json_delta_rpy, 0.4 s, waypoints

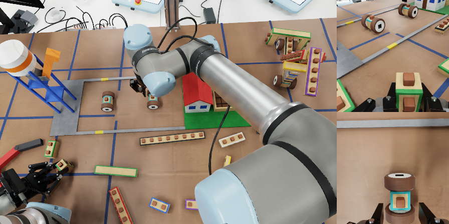R 612 86 75, 0 0 -100, 3 -100 0, 48. L 335 406 45, 63 -62 -46, -70 -71 0, 32. Camera 192 -19 828, 41 5 -91, 0 -100 -5

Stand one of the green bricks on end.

{"right": {"position": {"x": 0.0, "y": 0.0, "z": 0.1}, "rotation": {"roll": 0.0, "pitch": 0.0, "yaw": -0.8}, "grip": 0.54}, "left": {"position": {"x": 0.0, "y": -0.7, "z": -1.2}, "rotation": {"roll": -0.1, "pitch": 0.2, "yaw": 0.1}, "grip": 0.05}}
